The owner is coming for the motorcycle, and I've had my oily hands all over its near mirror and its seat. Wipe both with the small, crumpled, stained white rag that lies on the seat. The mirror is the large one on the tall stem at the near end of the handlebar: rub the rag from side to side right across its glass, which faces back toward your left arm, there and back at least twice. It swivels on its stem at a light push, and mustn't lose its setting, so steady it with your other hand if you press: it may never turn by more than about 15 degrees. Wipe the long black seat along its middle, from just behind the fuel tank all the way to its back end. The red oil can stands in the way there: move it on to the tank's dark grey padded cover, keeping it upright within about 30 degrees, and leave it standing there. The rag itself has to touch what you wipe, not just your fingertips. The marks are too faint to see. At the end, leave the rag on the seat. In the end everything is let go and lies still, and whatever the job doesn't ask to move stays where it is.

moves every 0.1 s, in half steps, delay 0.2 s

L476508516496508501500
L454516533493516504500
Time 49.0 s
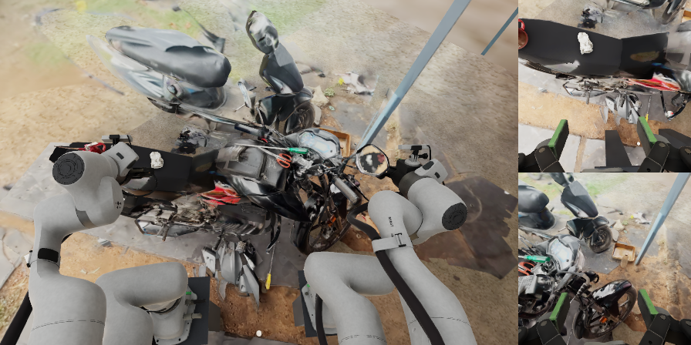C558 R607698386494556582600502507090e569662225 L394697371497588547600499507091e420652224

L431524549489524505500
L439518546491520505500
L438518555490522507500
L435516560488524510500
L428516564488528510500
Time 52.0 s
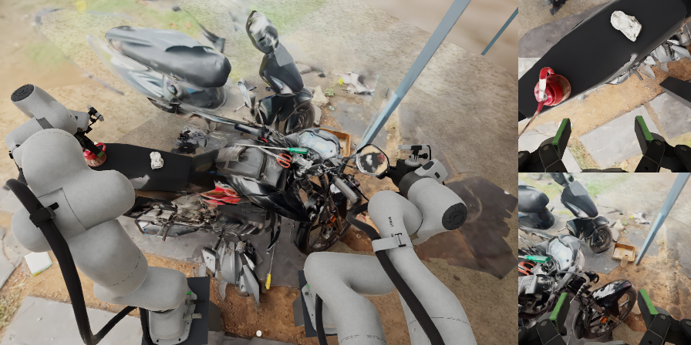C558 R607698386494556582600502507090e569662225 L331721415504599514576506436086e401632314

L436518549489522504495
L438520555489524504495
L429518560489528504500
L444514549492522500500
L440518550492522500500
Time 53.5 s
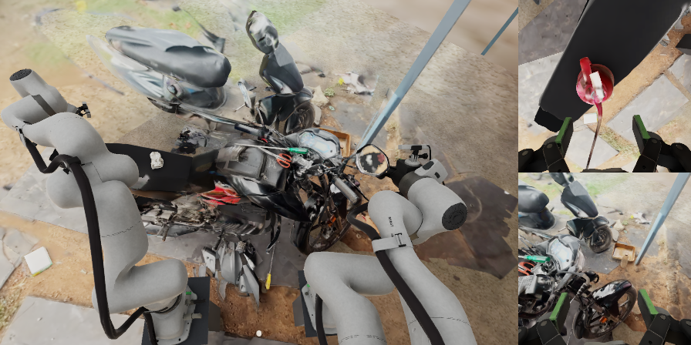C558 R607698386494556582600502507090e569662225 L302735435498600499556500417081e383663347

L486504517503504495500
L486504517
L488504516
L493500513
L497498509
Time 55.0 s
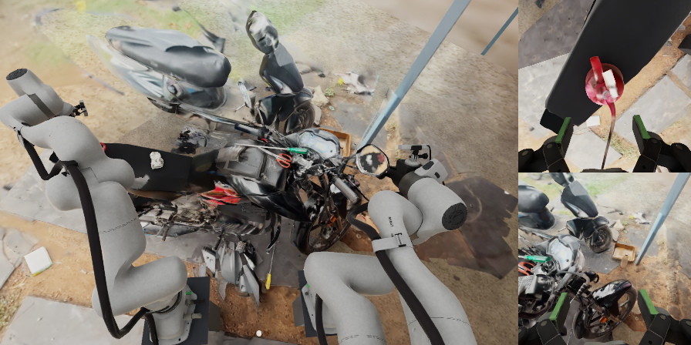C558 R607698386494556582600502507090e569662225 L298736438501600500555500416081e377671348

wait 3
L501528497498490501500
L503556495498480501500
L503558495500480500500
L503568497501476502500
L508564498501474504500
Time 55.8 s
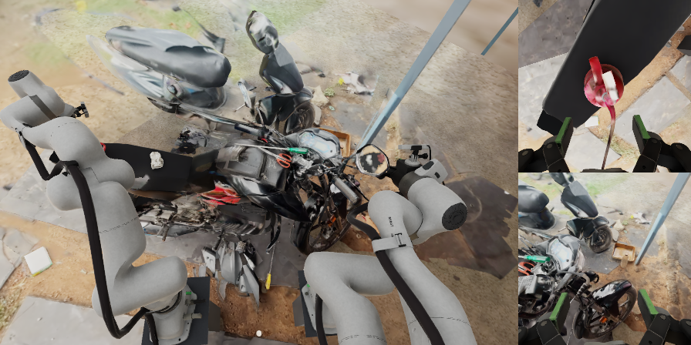C558 R607698386494556582600502507090e569662225 L298741438501600499558499418081e377672349

L510558497501474504500
L512548498501476502500
L510538497501482502500
L506530498501486504500
L502526499501490504500
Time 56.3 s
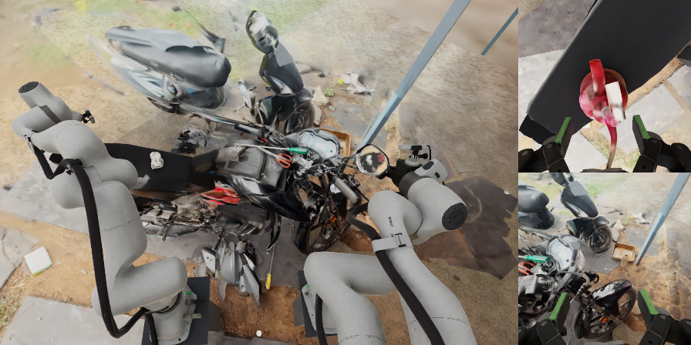C558 R607698386494556582600502507090e569662225 L299751438502600499566498425081e378673350

L504526501501490504500
L504524501501492504500
L504524501501492504500
L504524501501492504500
L504518501501492504460
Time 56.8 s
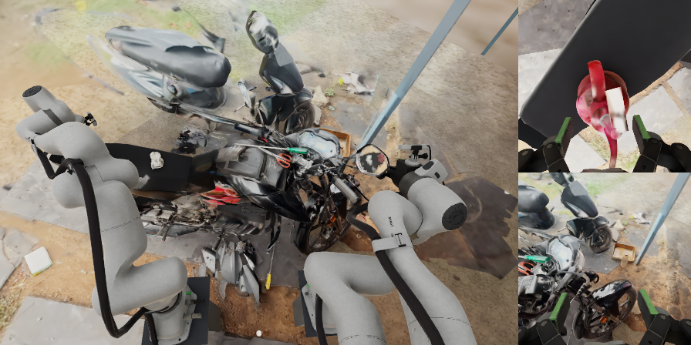C558 R607698386494556582600502507090e569662225 L299755437501600499567498425081e379674351

L503512501503492503460
L503508501503492503460
L504504501501492504460
L503504501501492504460
L503504501501494504460
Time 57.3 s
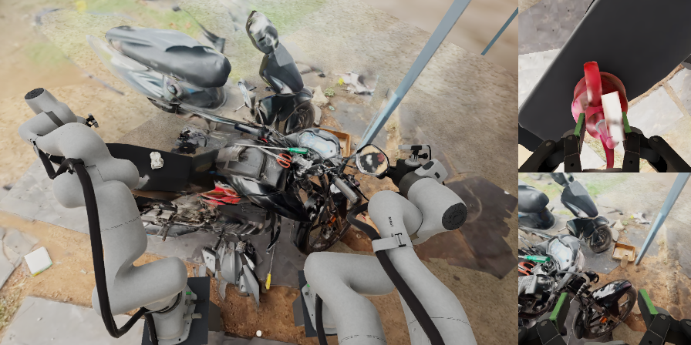C558 R607698386494556582600502507090e569662225 L299757438501600499567498426048e379674351

L502504499501494504460
L502504499501496504460
L501504497
hold
L501504497
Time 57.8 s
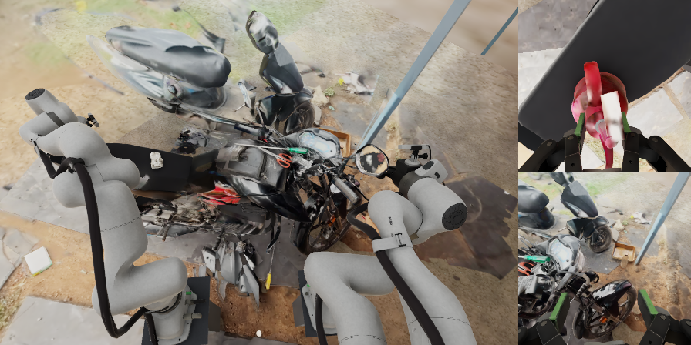C558 R607698386494556582600502507090e569662225 L299757438500600500569500428047e380673351

L501504497
L501504497
L501504497
L501504497
L501504497
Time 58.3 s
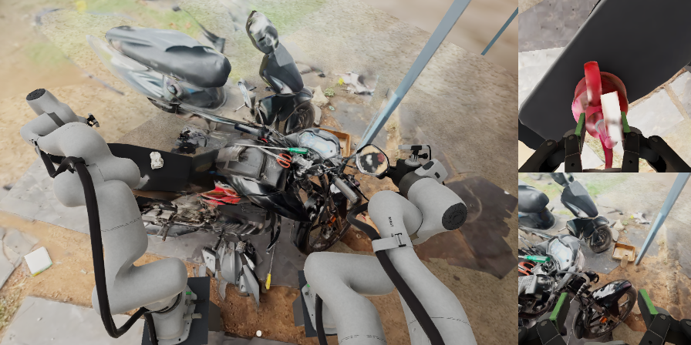C558 R607698386494556582600502507090e569662225 L299757438500600501570501428047e380672351

L501504497
L501504497
L501504497
L501504497
L501504497
L501504497
L501504497
L501504497
L501504497
L503460497
L503416497
L525382492
L544350493
L536360495
L557356488
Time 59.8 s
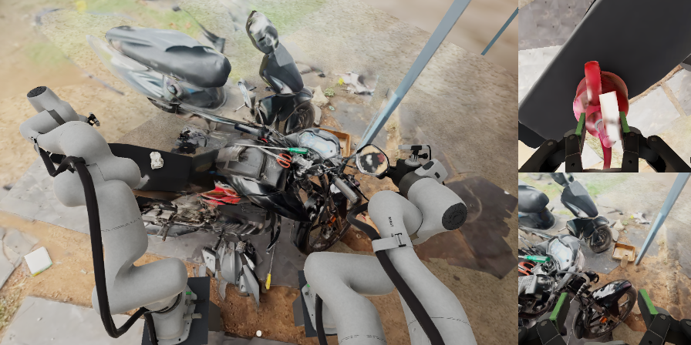C558 R607698386494556582600502507090e569662225 L302752437500600497569498428046e382669350

L573362479
L594360471
L575384472
L582380468505500496490
L552406471505500496490
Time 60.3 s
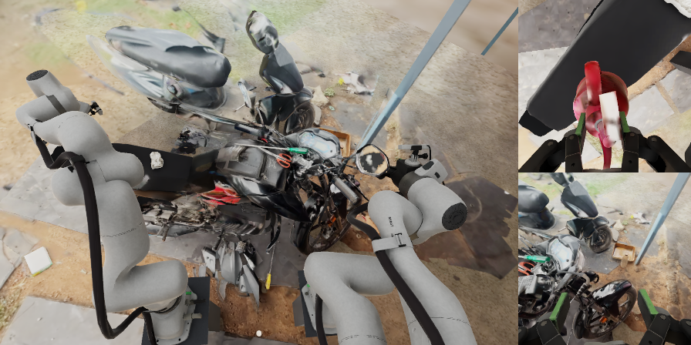C558 R607698386494556582600502507090e569662225 L315735437499600497569499427046e389659346

L526424477506498498490
L505440484506498498490
L494450487506498500490
L491452492506498500490
L492448494506498500490
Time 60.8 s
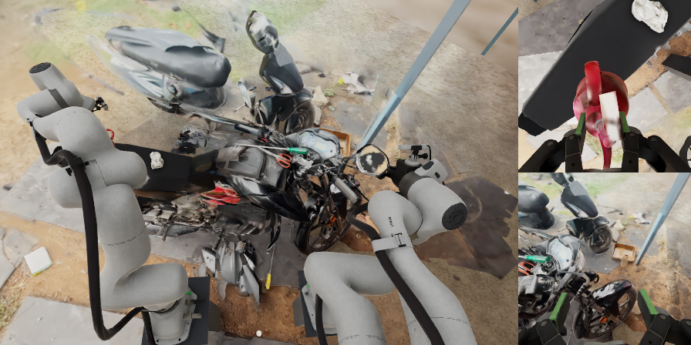C558 R607698386494556582600502507090e569662225 L322729434500600497569497427046e394651341

L495450497506500500490
L497460499
L499478498
L500496500
L498508501
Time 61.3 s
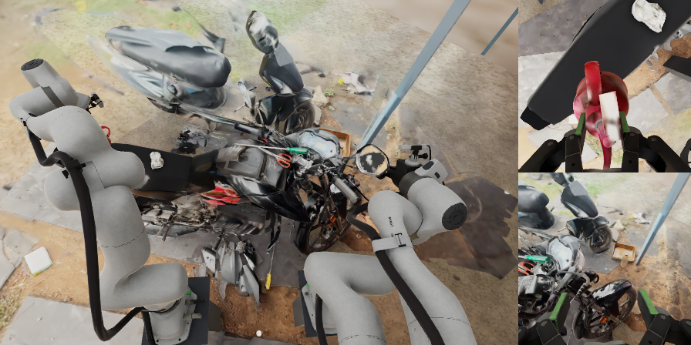C558 R607698386494556582600502507090e569662225 L322722433500600500569500428046e394649339

L497512503
L497512503
L497508505
L497506505
L497504505
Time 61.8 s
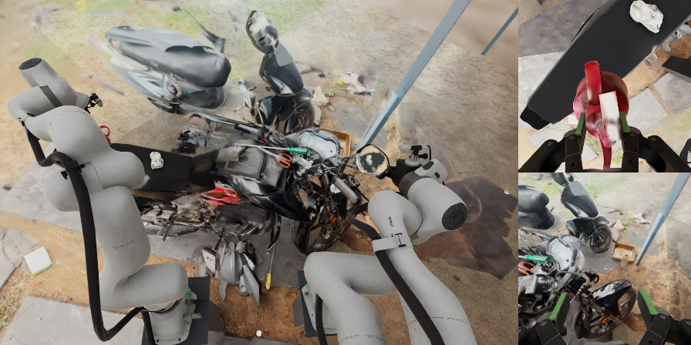C558 R607698386494556582600502507090e569662225 L322723433501600499569499428046e394649339

L495500506
L495498506
L495496506
L495496506
L495498504
L497500503
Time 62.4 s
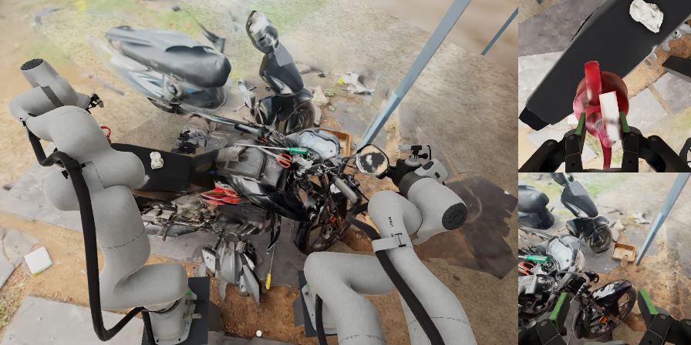C558 R607698386494556582600502507090e569662225 L322723433500600499569499428046e394649339

L496502501
hold
hold
hold
hold
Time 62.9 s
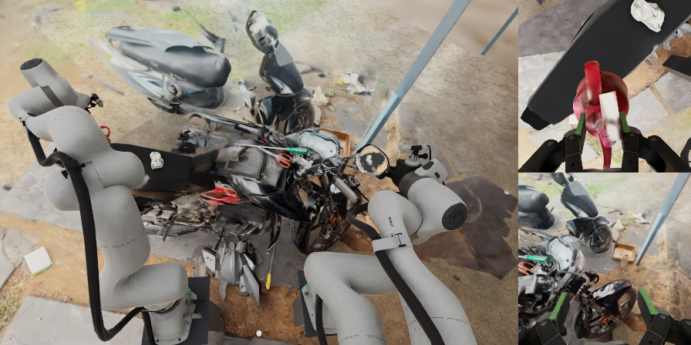C558 R607698386494556582600502507090e569662225 L321723434500600499569499427046e395649339

hold
L531498499500498500490
L561498495500496500490
L589496491500494500490
L588494487502492499490
L600492477502490499490
L604492470503490497490
L611492465503488497490
L594494466503490495490
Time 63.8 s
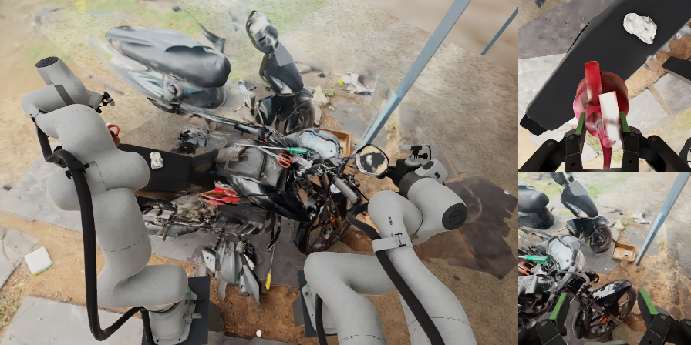C558 R607698386494556582600502507090e569662225 L333723436498600499569500428046e400645336

L599496467501488496490
L601498466501488497490
L607498468501488497490
L594498471501490497490
L597496470503490497490
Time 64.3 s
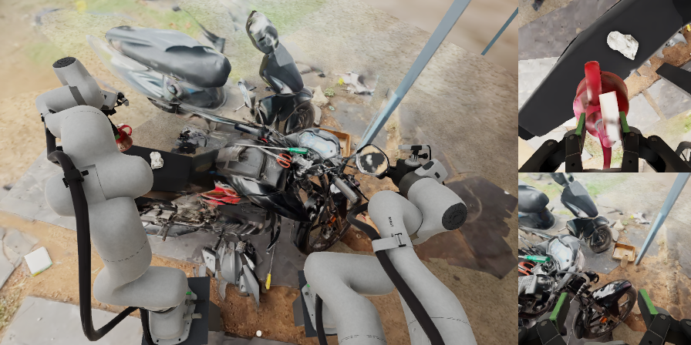C558 R607698386494556582600502507090e569662225 L349722434499600499571500430046e405639329

L597496468503488497490
L604496465503488497490
L590498467501490497490
L592498467501490497490
L595498468501490497490
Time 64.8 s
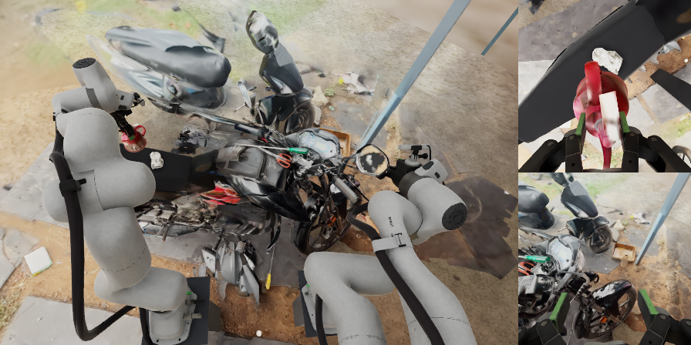C558 R607698386494556582600502507090e569662225 L365722433499600499573500432046e409635323

L603498468501488497490
L587498469503490497490
L590496467503490497490
L592496465503488497490
L600496464501488497490
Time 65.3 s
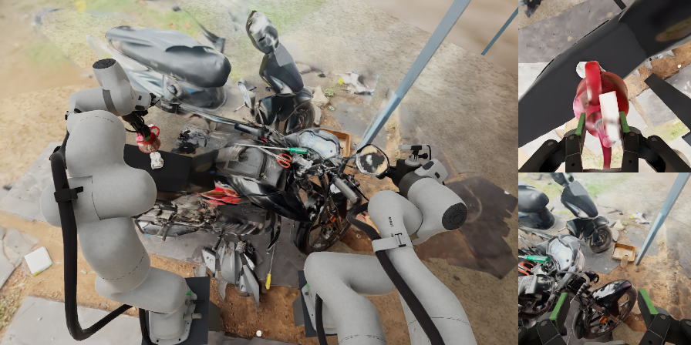C558 R607698386494556582600502507090e569662225 L380721432499600499575500434046e411633318

L584498467501490497490
L589498468501490497490
L589498468501488497490
L597498468501488497490
L582498468501490497490
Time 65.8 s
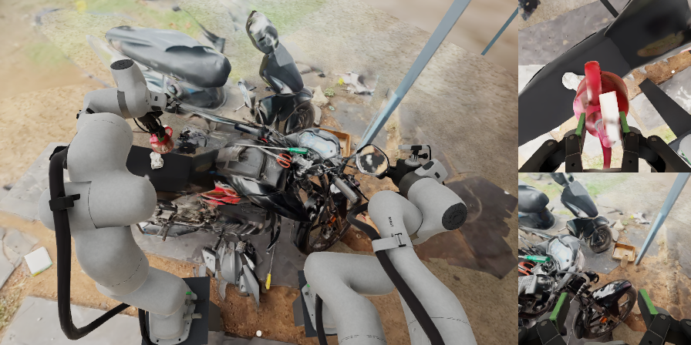C558 R607698386494556582600502507090e569662225 L395721430499600499577500436046e413631314

L584498467501490497490
L586498467502490499490
L594498466502488499490
L580498469501490497490
L584498467501490497490
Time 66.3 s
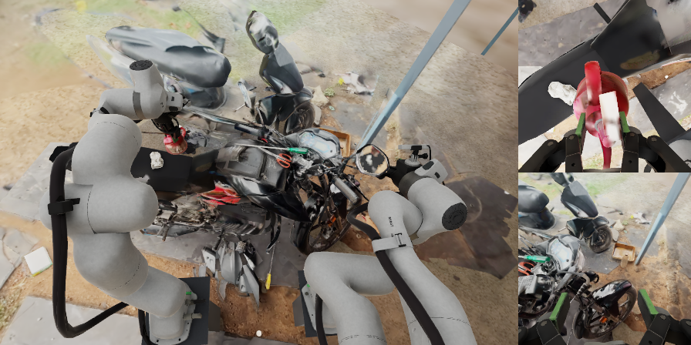C558 R607698386494556582600502507090e569662225 L411720429499600499579500439046e415630311

L584498467501488497490
L592498467501488497490
L576500468502490499490
L580500469502490499490
L582498468500488500490
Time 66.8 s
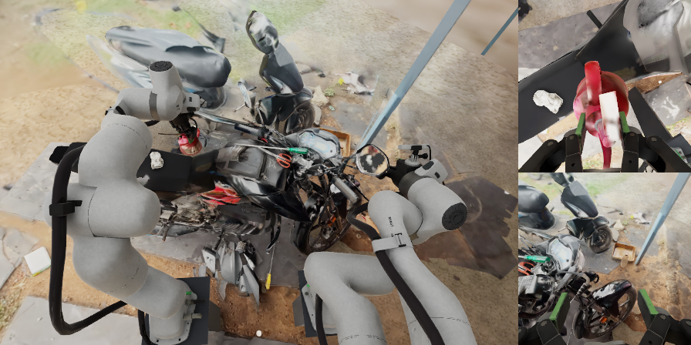C558 R607698386494556582600502507090e569662225 L427720427500600500581500441046e417629310

L590498467499488498490
L574498468499490498490
L576496470500490500490
L580496473500488500490
L588494474500488500490
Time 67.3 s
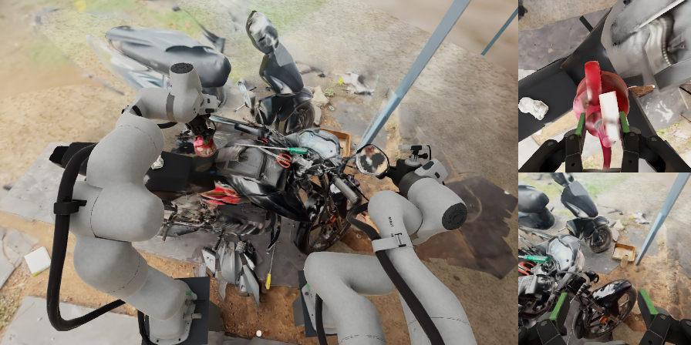C558 R607698386494556582600502507090e569662225 L441720425500600500582500443046e419629309

L573494477500488500490
L576494480500488500490
L578496482500488500490
L587498483498488501490
L573502486498490501490
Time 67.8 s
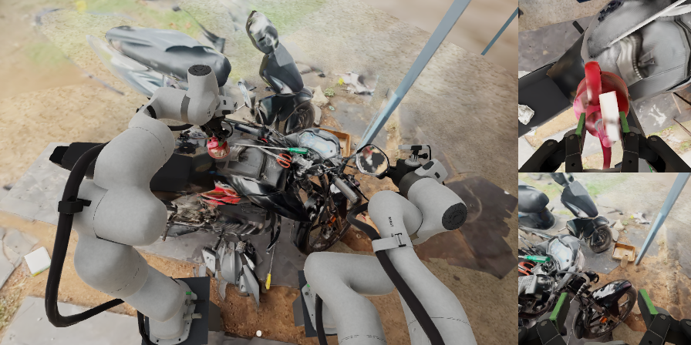C558 R607698386494556582600502507090e569662225 L456719422500600501584500446046e422630309

L578506488498490501490
L580508488496488501490
L582508487496488501490
L570506489496488501490
L551520488496490501490
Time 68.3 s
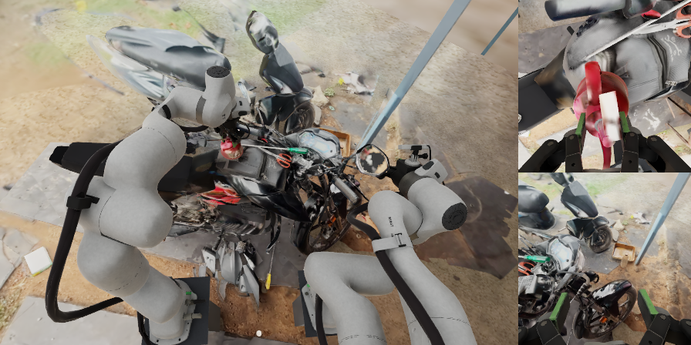C558 R607698386494556582600502507090e569662225 L471719421501600502585500448046e425630310

L534530489496490501490
L522536489496490501490
L518536492496492501490
L517528493498492501490
L514524491498492501490
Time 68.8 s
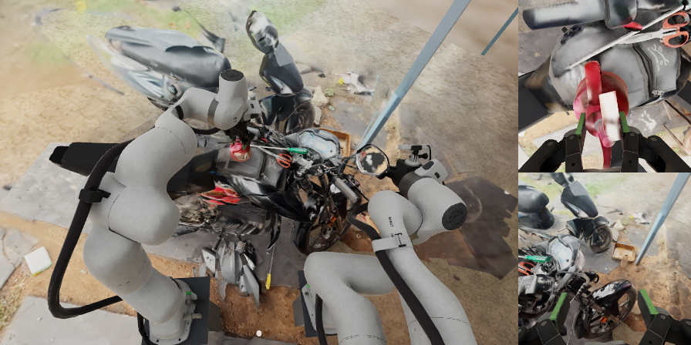C558 R607698386494556582600502507090e569662225 L478722420500600500586501449046e428632313

L512522492499492498490
L510522491499492498490
L508526491499492498490
L507524487499492498490
L506522486497492499490
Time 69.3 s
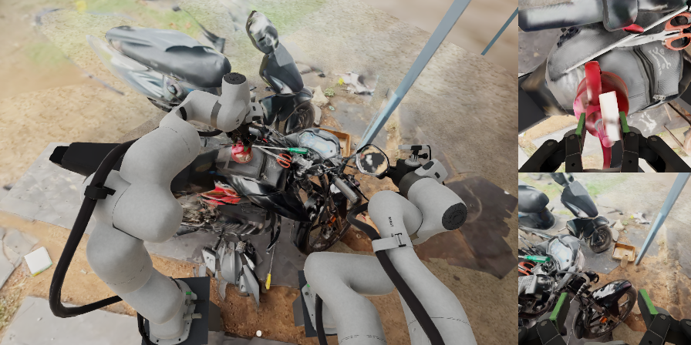C558 R607698386494556582600502507090e569662225 L479725421499600500586501449046e429633314

L505520484497492499490
L505516484497492499490
L506514486499492498490
L506512486499492498490
L505510484499492498490
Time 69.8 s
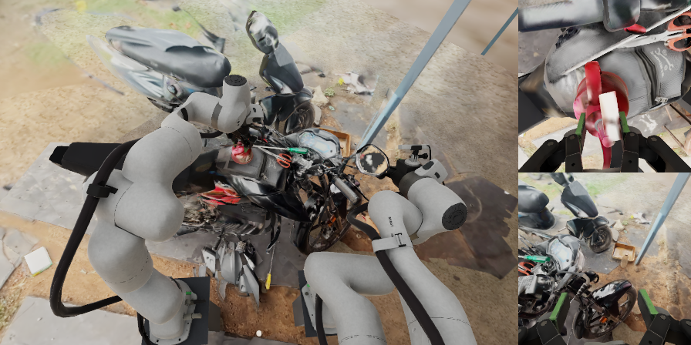C558 R607698386494556582600502507090e569662225 L479727421499600500586501449046e429633315

L505510484499492498490
L505510484499492498490
L503508484499494498490
L503508484
L502508485
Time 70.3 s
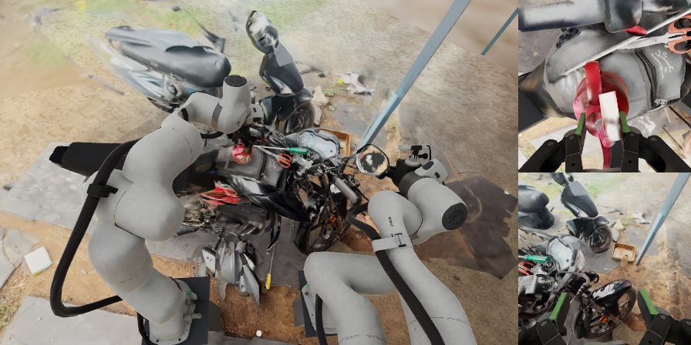C558 R607698386494556582600502507090e569662225 L479728421499600501587501451046e429633315

L502508485
L502508485
L502506485
L500506487
L501506489
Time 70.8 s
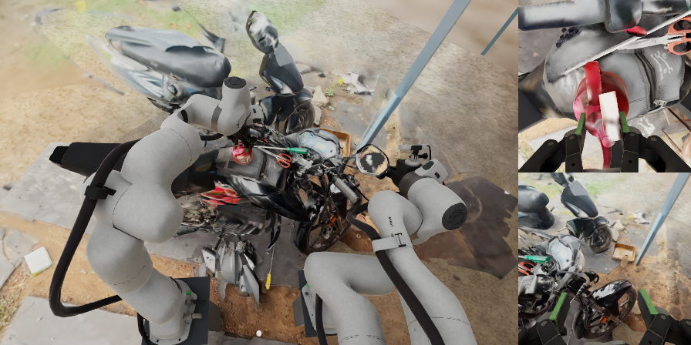C558 R607698386494556582600502507090e569662225 L479728421500600502588501452046e429632314

L500506492
L500506492
L500506492
L500506492
L500506492
L500506494
L498506494
L500506494
L500506494
L500506494
L500506494
L500506494496500501535
L500506494496500501535
L498506494496500501535
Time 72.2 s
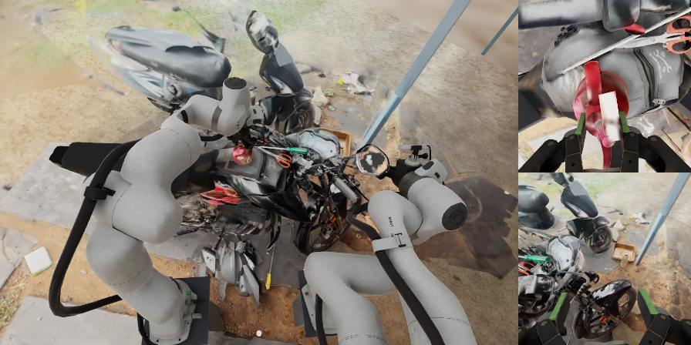C558 R607698386494556582600502507090e569662225 L479728420500600502588501452046e429632314

L498502501498500501528
L497490516503500501515
L496482522
L497482524
L496486520
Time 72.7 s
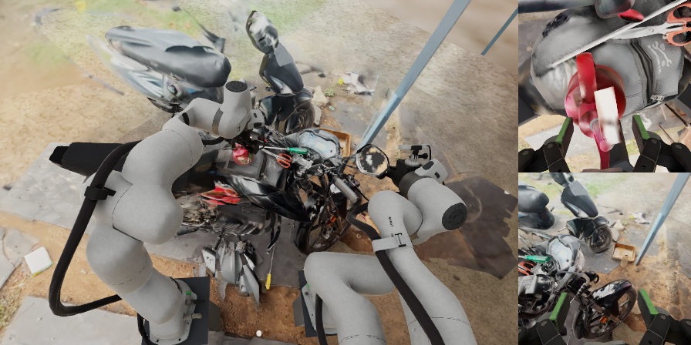C558 R607698386494556582600502507090e569662225 L480730417500600498588499452080e429632314

L494492514
L492498509
L494504506
L495506504
L497506505
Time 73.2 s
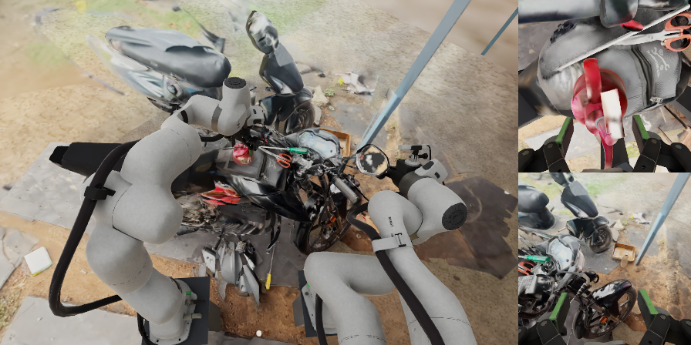C558 R607698386494556582600502507090e569662225 L479728419501600499588499453080e429632314

L501458504
L501408504
L503364503
L502338499
L501378496
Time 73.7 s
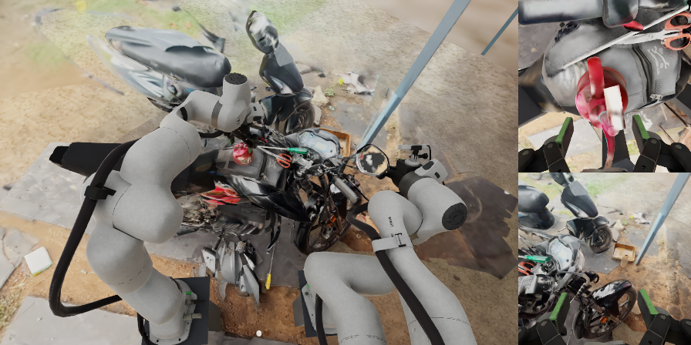C558 R607698386494556582600502507090e569662225 L479720420499600499588500452080e429632313

L500428494
L500476494
L502500493
L502506493
L502504493
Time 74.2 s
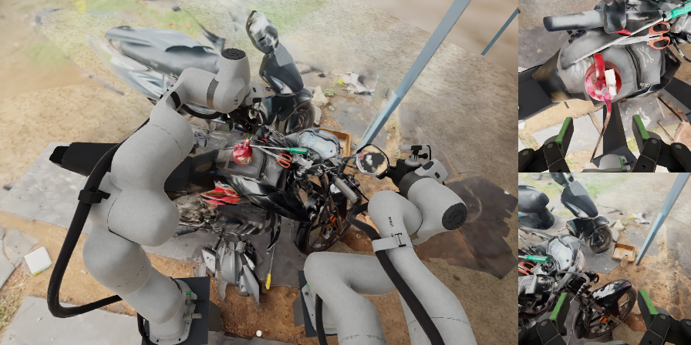C558 R607698386494556582600502507090e569662225 L479704420499600500588500452080e428631312

L501504496
hold
hold
hold
hold
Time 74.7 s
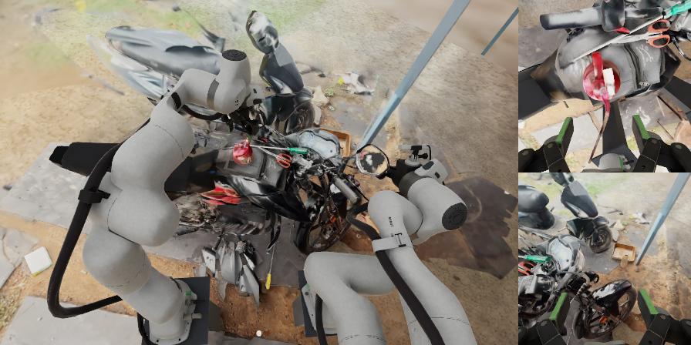C558 R607698386494556582600502507090e569662225 L479705419499600499588500452080e427631312

hold
L470496505
L442496510
L416494514
L425494509
L419494509501506497500
L417496509501506497500
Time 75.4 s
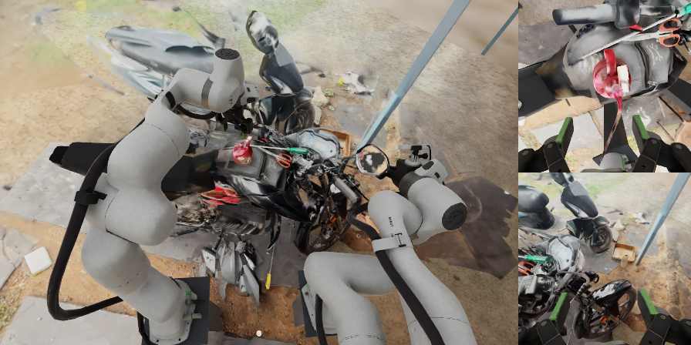C558 R607698386494556582600502507090e569662225 L470705422498600499589501455080e425631311

L409498512501508497500
L430500509501508497500
L428506510501506497500
L426514511501506497500
L416520512501506497500
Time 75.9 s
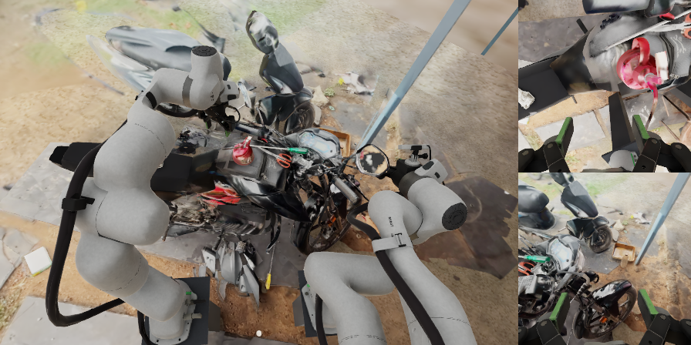C558 R607698386494556582600502507090e569662225 L456705424499600499589501455080e422630310

L435514508501506497500
L433520508503498495500
L433526508504490492500
L423534509505484490500
L442526503503488491500
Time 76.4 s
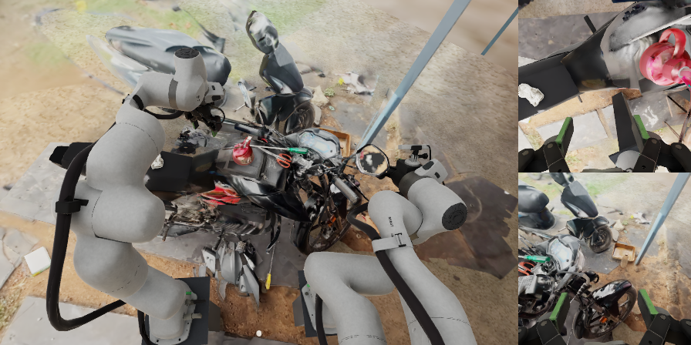C558 R607698386494556582600502507090e569662225 L442709427499600500591501457080e419629310

L444530503503486489500
L449534503504484486500
L442542508506480486500
L454534506504484486500
L451538505504482486500
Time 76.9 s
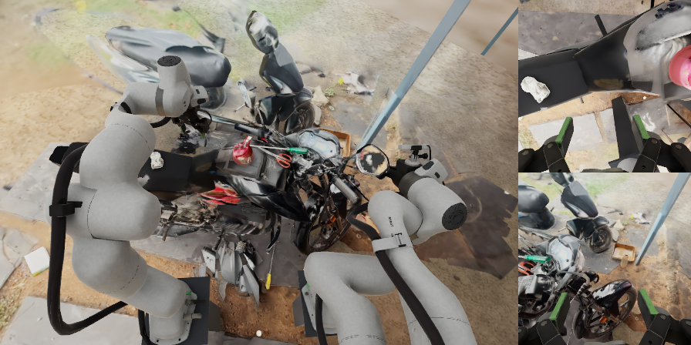C558 R607698386494556582600502507090e569662225 L429716429501600502595500468080e417629309

L450540507504480486500
L443548512504476486500
L453540511503480489500
L450546516503480489500
L448550521505478488500
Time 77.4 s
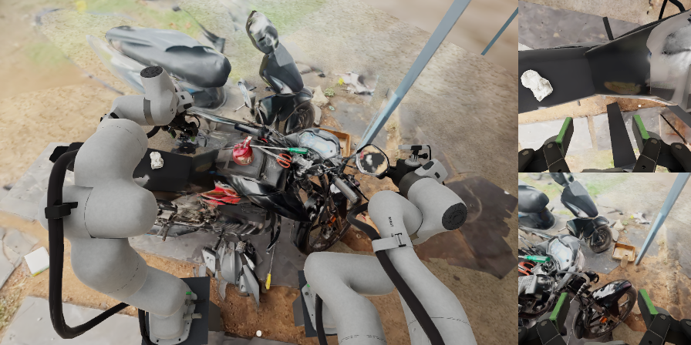C558 R607698386494556582600502507090e569662225 L417725429505600504598496480080e414629310

L439558525505476488500
L448550522503480491500
L446550523503480491500
L445552526505478488500
L435556527505476488500
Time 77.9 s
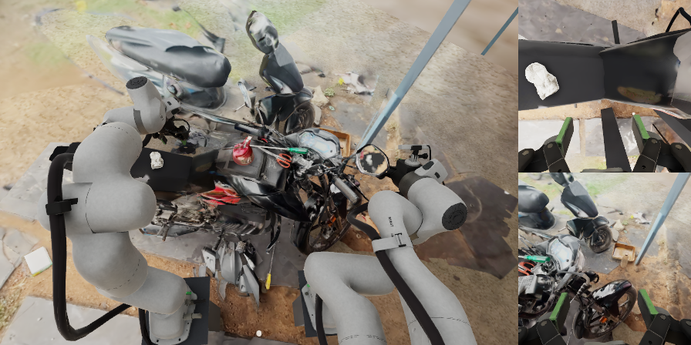C558 R607698386494556582600502507090e569662225 L406733431508599507599492493080e413630313

L445546524503482491500
L441548525504482492500
L439550527506482492500
L431556528507480489500
L441548525506486492500
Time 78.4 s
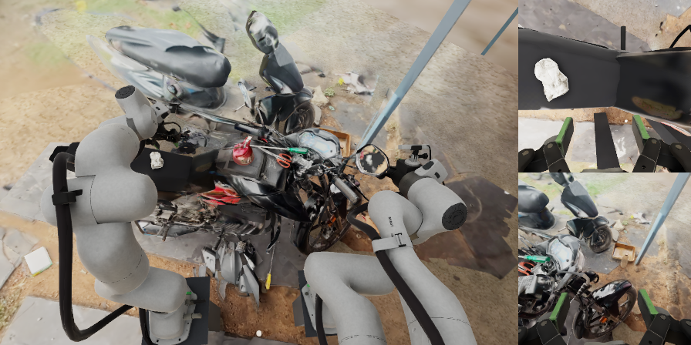C558 R607698386494556582600502507090e569662225 L396742433511599510599488508080e412633318

L436550524506484492500
L435552527506482492500
L432552530506482492500
L438546528506486494500
L443540531506488494505
